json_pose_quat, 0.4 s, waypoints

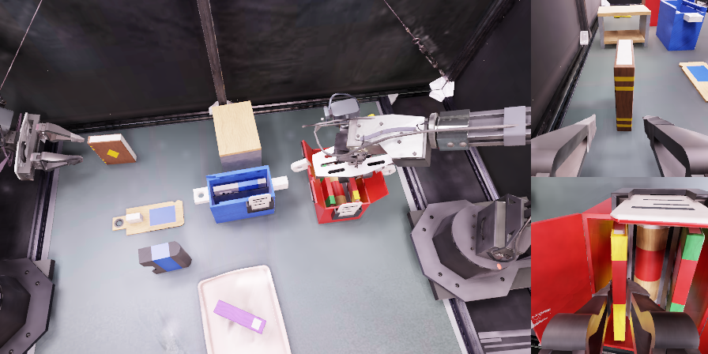R 167 -257 89, 17 -19 -97, 1 98 -19, 11. L 333 334 62, 0 -94 -34, -100 0 -2, 42. Camera -122 -38 732, 43 -6 -90, -14 -99 0
{"right": {"position": [0.167, -0.257, 0.089], "rotation": [0.085, -0.005, 0.992, -0.094], "gripper": 0.011}, "left": {"position": [0.333, 0.334, 0.062], "rotation": [0.402, 0.574, -0.583, 0.412], "gripper": 0.042}}

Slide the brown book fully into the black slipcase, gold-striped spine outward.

{"right": {"position": [0.167, -0.257, 0.090], "rotation": [0.086, -0.004, 0.992, -0.090], "gripper": 0.026}, "left": {"rotation": [0.401, 0.574, -0.582, 0.412]}}
